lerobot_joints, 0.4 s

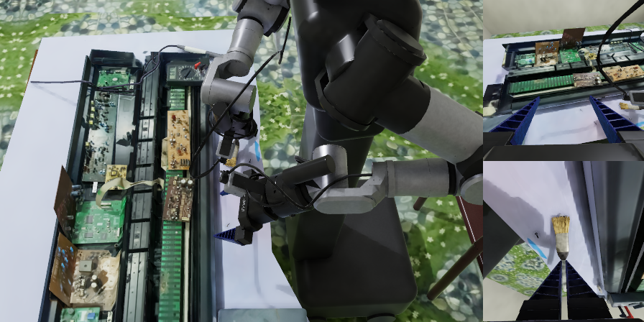R joints -33 -21 66 -94 -27 100 -88, 184 -125 45, -8 -22 -97, 94 -34 0, 9. L joints 50 18 -13 -142 11 29 93, 236 210 206, 79 -14 -60, -16 -99 2, 103. Camera 219 749 1183, -3 -57 -82, -100 6 0
{"right_j1.pos": -33.0, "right_j2.pos": -20.6, "right_j3.pos": 65.9, "right_j4.pos": -93.7, "right_j5.pos": -27.5, "right_j6.pos": 99.7, "right_j7.pos": -87.9, "right_grip.pos": 9, "left_j1.pos": 50.3, "left_j2.pos": 18.1, "left_j3.pos": -12.6, "left_j4.pos": -141.6, "left_j5.pos": 11.2, "left_j6.pos": 28.9, "left_j7.pos": 93.1, "left_grip.pos": 100}

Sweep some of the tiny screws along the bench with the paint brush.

{"right_j1.pos": -39.1, "right_j2.pos": -13.2, "right_j3.pos": 67.9, "right_j4.pos": -84.0, "right_j5.pos": -30.7, "right_j6.pos": 98.0, "right_j7.pos": -86.2, "right_grip.pos": 0, "left_j1.pos": 50.3, "left_j2.pos": 18.1, "left_j3.pos": -12.6, "left_j4.pos": -141.6, "left_j5.pos": 11.2, "left_j6.pos": 28.9, "left_j7.pos": 93.1, "left_grip.pos": 100}
